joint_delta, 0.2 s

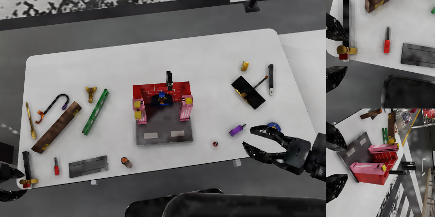R joints 58 -25 -26 -137 -17 9 43, 254 -234 237, 62 63 -47, 72 -70 0, 43. L joints -23 83 -64 -71 15 -16 -46, 278 543 70, 4 -25 -97, -99 -16 0, 48. Camera 141 58 925, 35 -7 -93, -19 -98 0

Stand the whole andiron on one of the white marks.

R500500500500500500500499 L498480500524492495501501
